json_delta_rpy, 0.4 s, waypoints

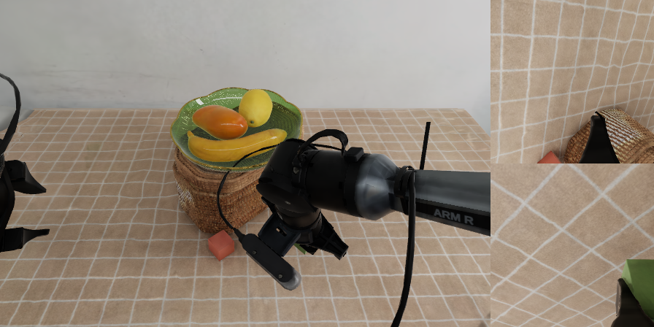R 308 -78 85, 29 -25 -93, 71 71 3, 28. L 259 294 210, 53 0 -85, 84 16 52, 48. Camera 15 27 516, 74 -1 -67, 0 -100 1

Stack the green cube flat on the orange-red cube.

{"right": {"position": {"x": 2.9, "y": 109.0, "z": 8.4}, "rotation": {"roll": -1.8, "pitch": -0.4, "yaw": 31.9}, "grip": 0.00}, "left": {"position": {"x": 0.2, "y": 0.0, "z": -0.1}}}
